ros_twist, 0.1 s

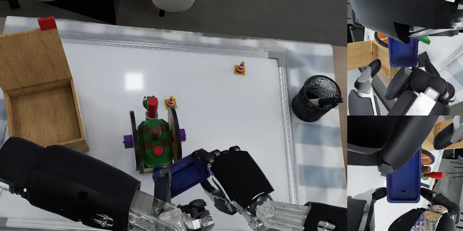R 329 -13 200, 40 58 -71, 60 41 68, 49, tips 14 7 148, -2 78 143, -6 41 89, -15 37 86, -37 37 81. L 268 31 220, 52 45 -72, -60 -41 -69, 69, tips 47 -3 136, 60 86 126, 45 47 85, 53 47 79, 68 35 63. Camera 133 65 881, 39 -3 -92, 12 -99 8

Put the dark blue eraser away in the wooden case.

right_twist: {linear: {x: -0.003, y: 0.000, z: 0.004}, angular: {x: 0.02, y: 0.00, z: 0.01}}
right_gripper: {position: 0.000}
right_thumb: {thumb_x: 0.000, thumb_y: 0.000, thumb_z: 0.000}
right_index: {index_x: 0.000, index_y: 0.000, index_z: 0.000}
right_middle: {middle_x: 0.000, middle_y: 0.000, middle_z: 0.000}
right_ring: {ring_x: 0.000, ring_y: 0.000, ring_z: 0.000}
right_little: {little_x: 0.000, little_y: 0.000, little_z: 0.000}
left_twist: {linear: {x: 0.002, y: 0.005, z: -0.009}, angular: {x: 0.00, y: 0.00, z: 0.00}}
left_gripper: {position: 0.075}
left_thumb: {thumb_x: 0.000, thumb_y: 0.000, thumb_z: 0.000}
left_index: {index_x: 0.000, index_y: 0.000, index_z: 0.000}
left_middle: {middle_x: 0.000, middle_y: 0.000, middle_z: 0.000}
left_ring: {ring_x: 0.000, ring_y: 0.000, ring_z: 0.000}
left_little: {little_x: 0.000, little_y: 0.000, little_z: 0.000}
